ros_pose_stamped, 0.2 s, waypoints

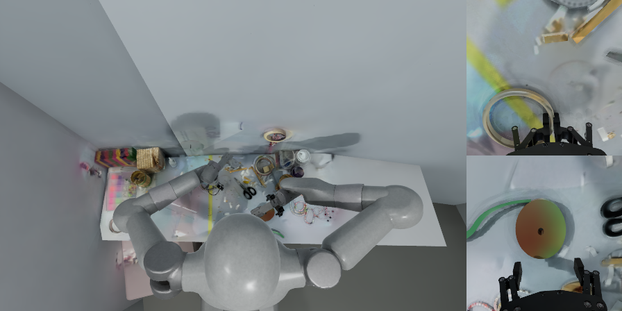R 226 -167 66, -7 12 -99, 87 50 0, 71. L 345 110 13, 0 1 -100, -51 -86 -1, 5. Camera 71 14 1275, 32 0 -95, -3 -100 -1
right_pose: {position: {x: 0.2265, y: -0.1666, z: 0.0659}, orientation: {x: -0.499, y: -0.864, z: -0.034, w: 0.062}}
right_gripper: {position: 0.0706}
left_pose: {position: {x: 0.3451, y: 0.1100, z: 0.0127}, orientation: {x: -0.964, y: 0.266, z: 0.000, w: 0.003}}
left_gripper: {position: 0.0053}

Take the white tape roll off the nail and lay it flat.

right_pose: {position: {x: 0.2267, y: -0.1666, z: 0.0660}, orientation: {x: -0.500, y: -0.863, z: -0.034, w: 0.063}}
left_pose: {position: {x: 0.3436, y: 0.1112, z: 0.0122}, orientation: {x: -0.964, y: 0.266, z: 0.001, w: 0.004}}
left_gripper: {position: 0.0000}
